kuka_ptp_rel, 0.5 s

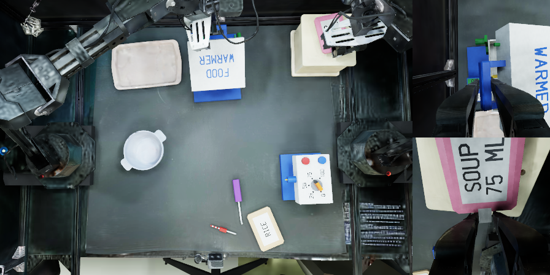R joints -65 -5 25 1 73 17, 269 -334 149, -3 -2 -100, 16 -99 2, 15. L joints 37 25 -21 -10 59 37, 321 -1 192, 14 -45 -88, -99 -7 -12, 10. Camera -9 5 871, 7 2 -100, -1 -100 -2

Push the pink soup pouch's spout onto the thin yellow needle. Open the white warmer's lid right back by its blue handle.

R: PTP_REL {A1 0.02, A2 -0.02, A3 -0.08, A4 0.01, A5 0.07, A6 0.02}
R: GRIP(0.0)
L: PTP_REL {A1 -13.17, A2 -10.81, A3 9.06, A4 15.97, A5 -2.46, A6 -15.51}
L: GRIP(6.3)
